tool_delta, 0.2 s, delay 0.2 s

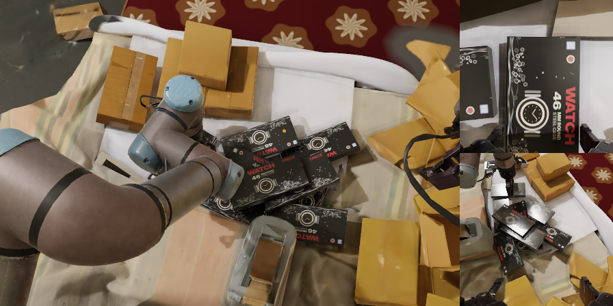R 352 867 355, -30 93 22, 59 0 81, 87. L -104 1249 518, -4 100 2, -85 -5 53, 87. Camera 1271, 0 92 38, 100 0 0

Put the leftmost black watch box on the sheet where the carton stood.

R500500500500500500501 L501500511499500500460
